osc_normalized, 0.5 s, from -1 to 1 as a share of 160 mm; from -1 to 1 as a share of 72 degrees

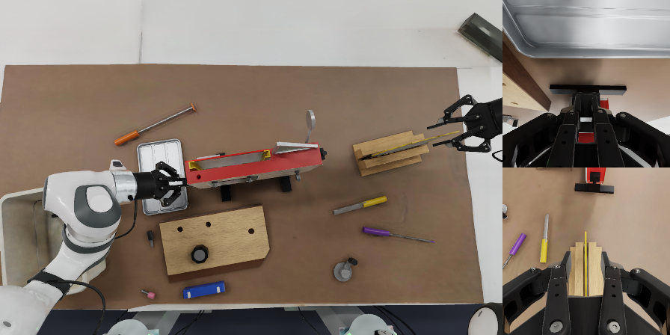R 615 -460 254, -14 60 -78, 97 23 0, 40. L 515 194 74, 12 -71 -70, 99 17 -1, 15. Camera 451 16 885, 13 -3 -99, -1 -100 3

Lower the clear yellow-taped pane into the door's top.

[-0.002, 0.003, -0.175, 0.001, 0.002, 0.000, 0.08, 0.011, -0.072, -0.001, 0.000, 0.000, 0.000, 0.99]
